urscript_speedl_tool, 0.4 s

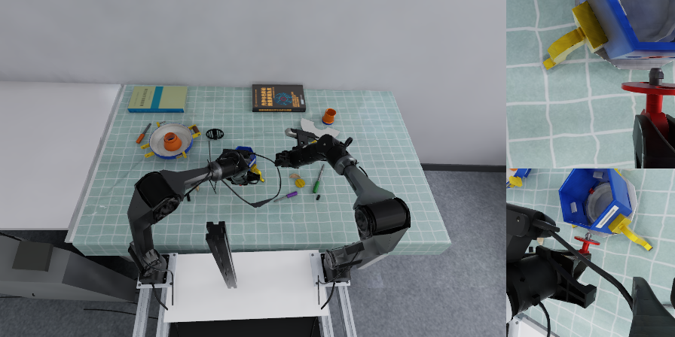R 109 786 504, -54 80 26, 84 51 20, 21. L -31 893 491, 3 96 27, 100 -1 -9, 10. Camera 968, 1 85 52, 100 -2 0

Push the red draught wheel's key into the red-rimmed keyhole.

speedl(in_tool([0.001, -0.001, 0.000, 0.00, 0.00, 0.00]), a=5) # right
rq_move(201) # right
speedl(in_tool([0.006, 0.000, -0.001, 0.00, 0.00, 0.00]), a=5) # left
rq_move(255) # left
